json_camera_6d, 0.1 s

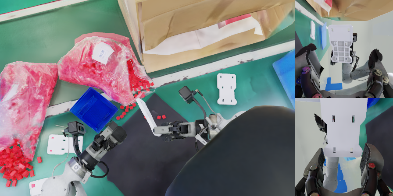R 34 100 832, -96 7 26, 26 16 95, 71. L -88 87 840, 66 -74 13, -11 -27 -96, 90. Camera 1024, 0 -28 -96
{"right": {"position": [0.034, 0.100, 0.832], "rotation": [-0.025, -0.984, 0.176, 0.264, 0.164, 0.950], "gripper": 0.071}, "left": {"position": [-0.088, 0.087, 0.840], "rotation": [-0.739, -0.620, 0.262, -0.114, -0.269, -0.956], "gripper": 0.090}}

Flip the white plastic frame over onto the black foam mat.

{"right": {"position": [0.011, 0.114, 0.818], "rotation": [0.008, -0.970, 0.244, 0.183, 0.241, 0.953], "gripper": 0.056}, "left": {"position": [-0.076, 0.087, 0.843], "rotation": [-0.721, -0.623, 0.303, -0.173, -0.262, -0.949], "gripper": 0.090}}
